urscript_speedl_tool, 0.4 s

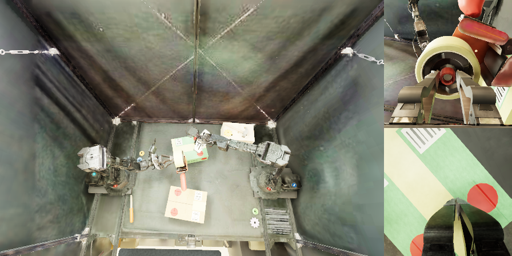R 26 1039 404, -46 86 24, 47 1 88, 0. L -99 947 266, 97 -9 23, 12 99 -11, 23. Camera 1137, 1 90 44, 100 -1 0

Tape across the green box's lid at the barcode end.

speedl(in_tool([0.000, 0.000, 0.000, 0.00, 0.00, 0.00]), a=5) # right
rq_move(255) # right
speedl(in_tool([0.031, 0.003, 0.000, 0.00, 0.00, -0.01]), a=5) # left
rq_move(255) # left
